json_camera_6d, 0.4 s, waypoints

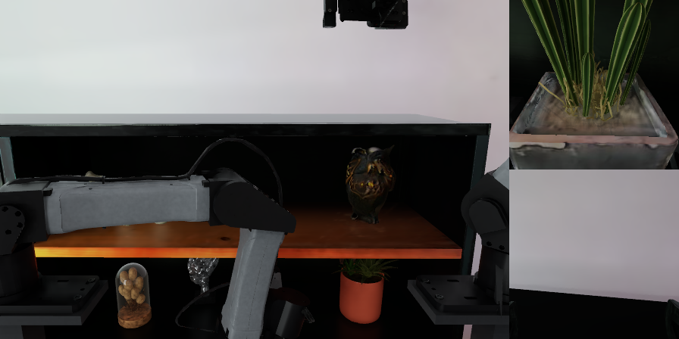R 180 -275 681, -12 0 99, 99 -2 12, 98. L 12 273 775, -14 -16 98, 99 -8 12, 97. Camera 494, 0 -98 -22
{"right": {"position": [0.180, -0.275, 0.681], "rotation": [-0.017, -1.000, -0.002, 0.993, -0.017, 0.120], "gripper": 0.098}, "left": {"position": [0.012, 0.273, 0.775], "rotation": [-0.060, -0.983, -0.173, 0.989, -0.082, 0.124], "gripper": 0.097}}

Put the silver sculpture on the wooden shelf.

{"right": {"position": [0.180, -0.275, 0.681], "rotation": [-0.014, -1.000, -0.005, 0.993, -0.015, 0.120], "gripper": 0.098}, "left": {"position": [0.018, 0.275, 0.692], "rotation": [0.036, -0.999, -0.029, 0.992, 0.040, -0.118], "gripper": 0.098}}
